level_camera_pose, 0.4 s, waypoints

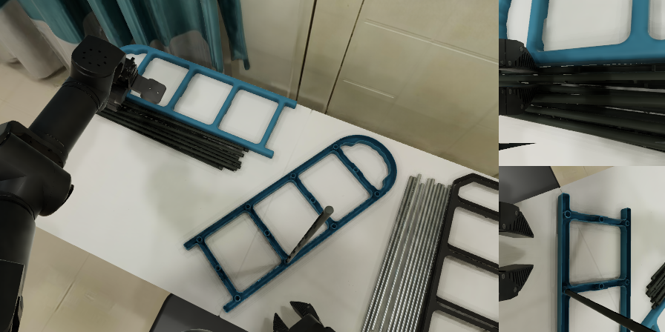R 81 819 2, -33 81 48, 82 0 57, 35. L -368 860 559, -32 91 27, -38 14 -92, 17. Camera 888, 0 92 39, 100 0 0
R520705251467581548582500557035 L408715390468591527462514408017

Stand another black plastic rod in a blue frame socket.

R520705251467582547582500558035 L408715390468591527462514408000
